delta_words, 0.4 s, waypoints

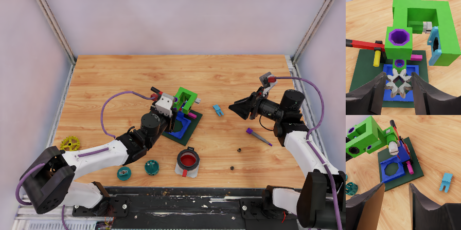R 212 740 491, -77 17 61, 62 40 67, 37. L -22 776 482, 44 24 87, 89 1 -45, 37. Camera 954, -2 86 52, 100 2 0

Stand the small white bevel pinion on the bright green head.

R down 1 near 1 tipaway 0 open 1 L right 9 up 1 away 18 cw 1 tipright 1 close 14
